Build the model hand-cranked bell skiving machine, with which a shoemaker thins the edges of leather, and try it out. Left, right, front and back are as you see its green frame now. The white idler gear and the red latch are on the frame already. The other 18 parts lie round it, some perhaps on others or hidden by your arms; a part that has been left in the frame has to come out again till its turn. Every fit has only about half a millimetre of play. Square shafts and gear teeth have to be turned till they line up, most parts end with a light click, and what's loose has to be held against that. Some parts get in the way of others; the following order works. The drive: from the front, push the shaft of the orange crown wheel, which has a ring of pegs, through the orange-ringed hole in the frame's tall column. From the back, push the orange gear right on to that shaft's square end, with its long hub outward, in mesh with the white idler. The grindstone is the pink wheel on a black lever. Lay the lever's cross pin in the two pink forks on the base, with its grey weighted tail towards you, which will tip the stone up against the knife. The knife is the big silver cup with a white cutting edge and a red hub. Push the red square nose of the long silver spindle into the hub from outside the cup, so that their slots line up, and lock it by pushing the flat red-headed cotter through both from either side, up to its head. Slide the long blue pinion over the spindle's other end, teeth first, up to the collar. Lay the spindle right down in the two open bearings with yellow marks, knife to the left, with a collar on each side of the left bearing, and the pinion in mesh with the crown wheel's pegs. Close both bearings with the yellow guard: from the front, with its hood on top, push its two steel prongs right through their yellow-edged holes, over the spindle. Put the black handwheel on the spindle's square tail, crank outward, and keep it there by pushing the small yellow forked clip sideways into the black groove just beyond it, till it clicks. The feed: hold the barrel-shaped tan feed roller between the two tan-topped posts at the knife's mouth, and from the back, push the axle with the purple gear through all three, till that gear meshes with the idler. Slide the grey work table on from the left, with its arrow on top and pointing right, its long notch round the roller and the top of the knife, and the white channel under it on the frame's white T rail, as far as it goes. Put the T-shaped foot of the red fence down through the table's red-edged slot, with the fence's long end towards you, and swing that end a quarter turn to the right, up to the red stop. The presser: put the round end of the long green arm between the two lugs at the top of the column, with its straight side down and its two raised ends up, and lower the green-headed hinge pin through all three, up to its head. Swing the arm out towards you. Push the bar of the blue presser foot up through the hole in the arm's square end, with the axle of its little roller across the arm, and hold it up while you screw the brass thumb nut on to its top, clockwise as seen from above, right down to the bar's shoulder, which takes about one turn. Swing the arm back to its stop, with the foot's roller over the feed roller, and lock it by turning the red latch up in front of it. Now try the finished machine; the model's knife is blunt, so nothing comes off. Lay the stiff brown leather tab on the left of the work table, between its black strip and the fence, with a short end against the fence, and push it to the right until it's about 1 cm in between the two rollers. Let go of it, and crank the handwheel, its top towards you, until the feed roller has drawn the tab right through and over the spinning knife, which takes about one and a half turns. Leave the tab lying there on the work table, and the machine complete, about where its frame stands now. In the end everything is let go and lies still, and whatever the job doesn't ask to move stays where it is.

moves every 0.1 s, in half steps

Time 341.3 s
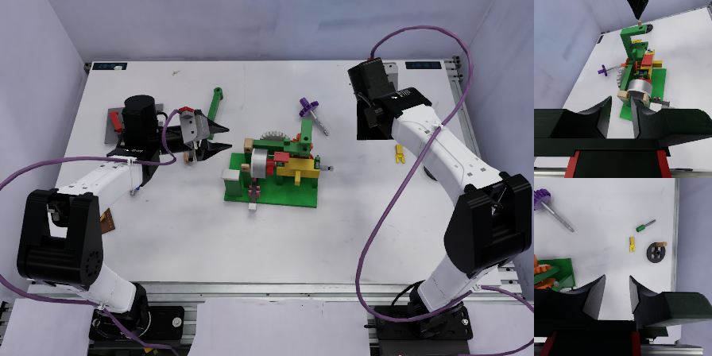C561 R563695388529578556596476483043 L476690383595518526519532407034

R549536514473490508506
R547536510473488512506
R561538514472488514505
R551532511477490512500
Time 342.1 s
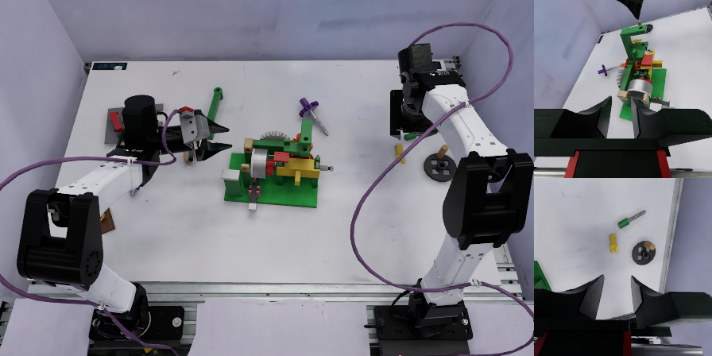C561 R583704392525589538597479486048 L476690383595518526519532407034

R550540501485492519500
R544542499487490520500
R553548500486490524500
R543540501488490521500
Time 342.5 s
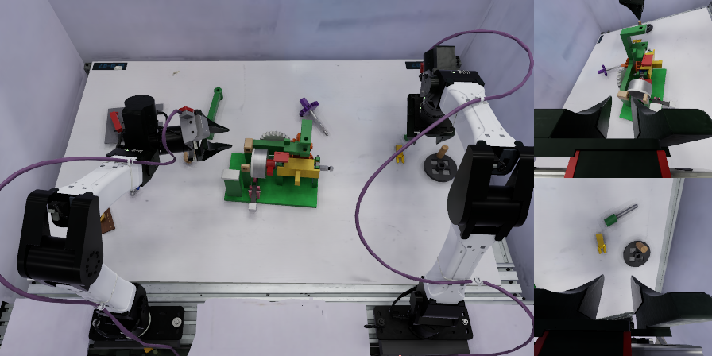C561 R593709392520593531598483486048 L476690383595518526519532407034

R545542498490490522500
R535542495493490521500
R536542493494490522500
R537542495494492522500
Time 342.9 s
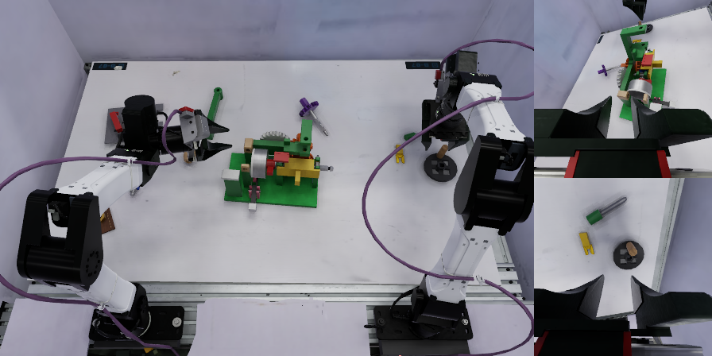C561 R602714390515595526598488486048 L476690383595518526519532407034

R526534499498492520500
R514528503501490519500
R506522506505490516500
R506520506505492516500
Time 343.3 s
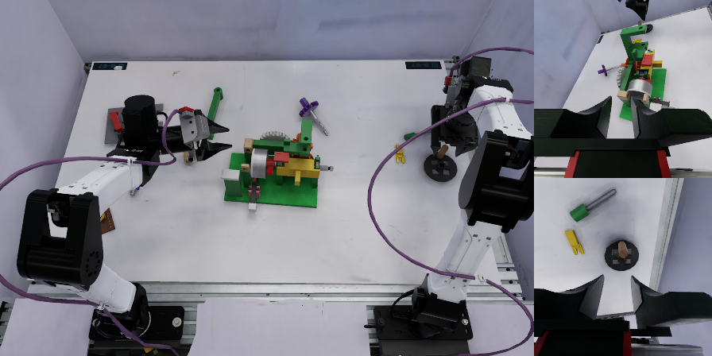C561 R606718389511596524599492486048 L476690383595518526519532407034

R509522505504494514500
R507524504503494515500
R505524503503494515500
R504522505504492514500
